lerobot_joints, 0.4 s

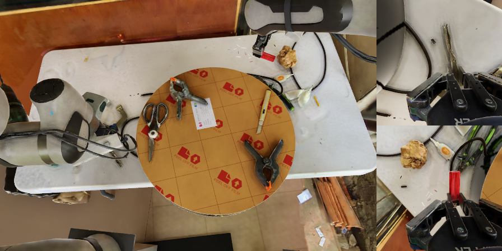R joints -4 36 22 -94 -18 127 -42, 670 -140 119, 2 -2 -100, -92 40 -3, 21. L joints 13 4 -4 -166 2 171 -24, 339 354 17, 1 0 -100, -50 87 0, 18. Camera 93 21 763, 41 8 -91, 9 -100 -5
{"right_j1.pos": -4.4, "right_j2.pos": 35.9, "right_j3.pos": 22.5, "right_j4.pos": -93.5, "right_j5.pos": -17.7, "right_j6.pos": 127.4, "right_j7.pos": -41.9, "right_grip.pos": 24, "left_j1.pos": 12.5, "left_j2.pos": 3.8, "left_j3.pos": -3.7, "left_j4.pos": -166.1, "left_j5.pos": 2.3, "left_j6.pos": 170.8, "left_j7.pos": -23.6, "left_grip.pos": 20}

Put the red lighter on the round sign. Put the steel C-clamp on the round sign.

{"right_j1.pos": -5.7, "right_j2.pos": 31.6, "right_j3.pos": 23.7, "right_j4.pos": -97.5, "right_j5.pos": -15.0, "right_j6.pos": 126.3, "right_j7.pos": -41.4, "right_grip.pos": 0, "left_j1.pos": 12.1, "left_j2.pos": 5.3, "left_j3.pos": -4.6, "left_j4.pos": -162.5, "left_j5.pos": 2.7, "left_j6.pos": 168.2, "left_j7.pos": -21.4, "left_grip.pos": 0}
